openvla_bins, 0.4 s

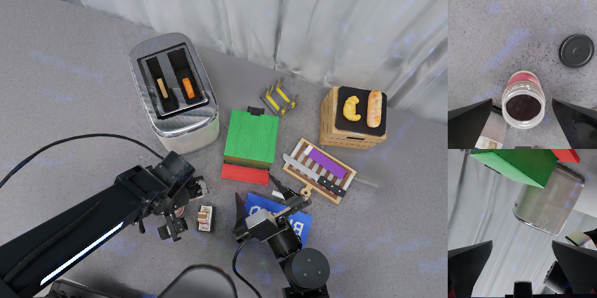R 65 82 620, -43 -82 37, -80 54 27, 81. L -135 137 709, -2 28 96, -38 -89 25, 78. Camera 797, 0 -26 -97

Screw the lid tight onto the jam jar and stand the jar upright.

128 128 128 128 128 128 249 127 131 136 128 128 128 239
